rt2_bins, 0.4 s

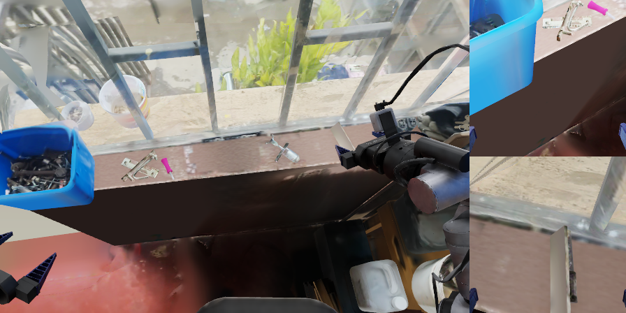R 514 -291 92, 68 29 -67, 37 -93 -2, 103. L 244 413 180, 74 -31 -59, -39 -92 -1, 103. Camera 151 0 850, 39 2 -92, 0 -100 -2

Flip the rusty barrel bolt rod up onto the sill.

0 133 124 112 123 132 128 0 128 128 128 128 128 128 0
